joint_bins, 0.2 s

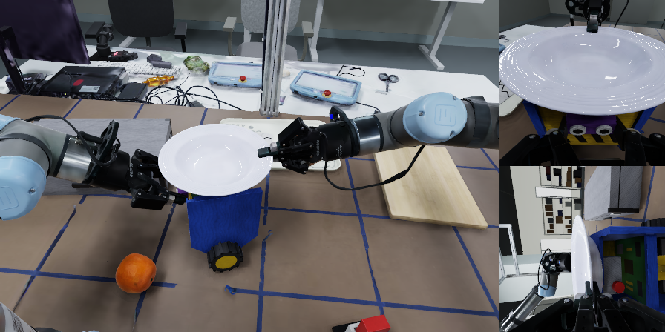R joints 89 -73 108 -84 -16 -44, 476 14 240, -17 97 -19, 4 -19 -98, 4. L joints -64 -83 -140 -57 33 104, 431 181 171, 27 -80 -54, -94 -33 0, 60. Camera -30 24 642, 76 3 -65, 7 -100 4

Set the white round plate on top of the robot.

128 129 128 128 128 127 63 128 128 128 128 128 128 58
